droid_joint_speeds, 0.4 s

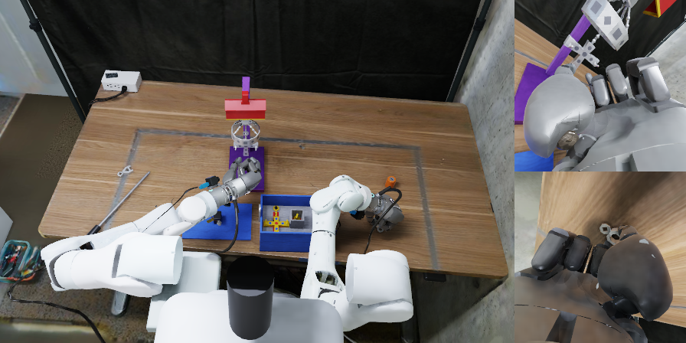R joints -53 17 2 -95 -135 -58 66, 432 -349 11, 11 0 -99, -9 100 -1, 25, tips 11 -142 238, 15 -180 241, 17 -136 140, 37 -141 133, 51 -143 120. L joints 45 60 51 -118 158 -1 -3, 536 92 155, 100 9 0, 9 -100 -1, 26, tips -36 145 237, -34 179 238, -8 145 143, 13 145 141, 30 153 122. Camera -339 -14 1292, 59 5 -81, 9 -100 1

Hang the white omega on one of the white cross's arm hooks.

[0.00, 0.03, 0.01, -0.15, -0.19, 0.13, 0.19, 1.00, 0.000, 0.000, 0.000, 0.000, 0.000, 0.000, 0.000, 0.000, 0.000, 0.000, 0.000, 0.000, 0.000, 0.000, 0.000, 0.00, 0.00, 0.00, 0.00, 0.00, 0.00, 0.00, 0.70, 0.000, 0.000, 0.000, 0.000, 0.000, 0.000, 0.000, 0.000, 0.000, 0.000, 0.000, 0.000, 0.000, 0.000, 0.000]
